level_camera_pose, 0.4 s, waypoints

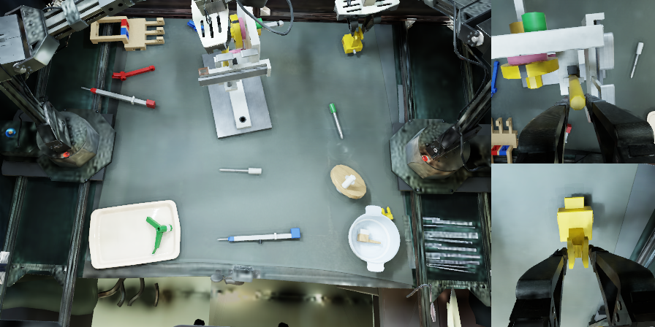R 294 880 619, 3 100 -2, 99 -3 16, 22. L -52 679 455, 25 97 3, 14 -1 -99, 16. Camera 972, -1 96 27, 100 1 0
R574720405503600498599497516022 L487670364525597503514499401016

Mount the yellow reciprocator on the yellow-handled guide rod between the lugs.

R568711392517599500593484533000 L487662364526597503514499401000
